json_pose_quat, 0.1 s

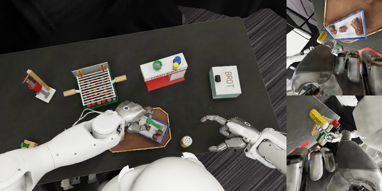R 296 -205 137, -10 87 -49, -99 -11 2, 91, tips -56 -50 201, -54 -157 200, -17 -80 100, 3 -81 94, 21 -87 83. L 379 3 85, -17 -47 -87, 93 -37 2, 13, tips -31 92 193, -32 115 196, -12 79 100, 8 81 93, 26 87 83. Camera 179 44 1070, 30 -3 -95, -9 -100 0
{"right": {"position": [0.296, -0.205, 0.137], "rotation": [0.330, -0.638, 0.581, 0.382], "gripper": 0.091, "thumb": [-0.056, -0.050, 0.201], "index": [-0.054, -0.157, 0.200], "middle": [-0.017, -0.080, 0.100], "ring": [0.003, -0.081, 0.094], "little": [0.021, -0.087, 0.083]}, "left": {"position": [0.379, 0.003, 0.085], "rotation": [0.153, 0.801, 0.541, -0.208], "gripper": 0.013, "thumb": [-0.031, 0.092, 0.193], "index": [-0.032, 0.115, 0.196], "middle": [-0.012, 0.079, 0.100], "ring": [0.008, 0.081, 0.093], "little": [0.026, 0.087, 0.083]}}

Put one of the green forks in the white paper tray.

{"right": {"position": [0.297, -0.205, 0.137], "gripper": 0.093, "index": [-0.053, -0.156, 0.200], "ring": [0.003, -0.081, 0.093]}, "left": {"position": [0.380, 0.001, 0.079], "rotation": [0.153, 0.801, 0.540, -0.208], "gripper": 0.000, "thumb": [-0.031, 0.092, 0.194], "index": [-0.032, 0.114, 0.196], "middle": [-0.012, 0.080, 0.100]}}
